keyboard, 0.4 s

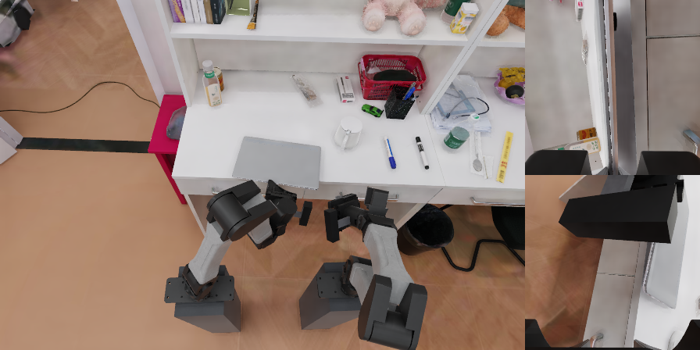R 254 905 425, -47 68 56, -14 -69 71, 46. L 25 912 507, 15 30 94, -10 95 -28, 9. Camera 959, 0 86 51, 100 0 0

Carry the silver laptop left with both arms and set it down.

R> d1 f15 w3 i1 q1 j1 L> f15 w1 x9
